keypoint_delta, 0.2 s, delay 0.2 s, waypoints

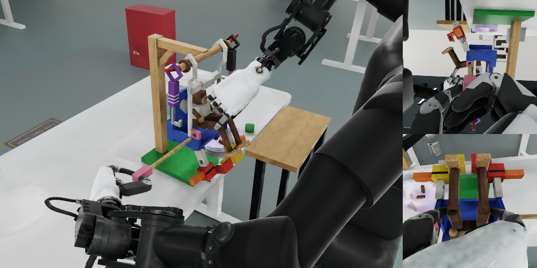R 62 490 799, -32 92 22, -60 -2 -80, 62, tips -3 88 204, -5 173 213, -16 119 142, -33 121 143, -50 129 144. L -125 508 611, 58 15 80, -81 3 58, 19, tips 40 112 198, 44 155 201, 41 120 137, 59 123 134, 77 131 132. Camera 686, 1 55 84, 100 -1 0

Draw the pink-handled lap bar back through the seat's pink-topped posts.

R495527501441478488497480563t500500500i500500500r500500500 L500500499516500490485502512t500500500i500499500
